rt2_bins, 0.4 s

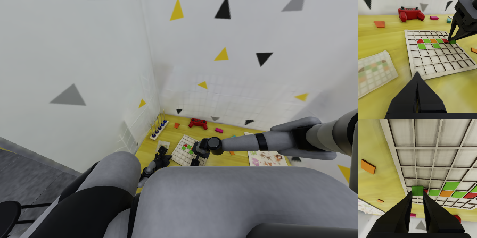R 354 -88 34, 14 -22 -97, 51 85 -12, 23. L 339 115 21, 59 -64 -49, -67 -73 14, 0. Base. Camera 63 61 664, 69 0 -72, 0 -100 0

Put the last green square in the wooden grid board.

0 127 129 127 128 128 128 205 128 128 128 128 128 128 255 128 128 128
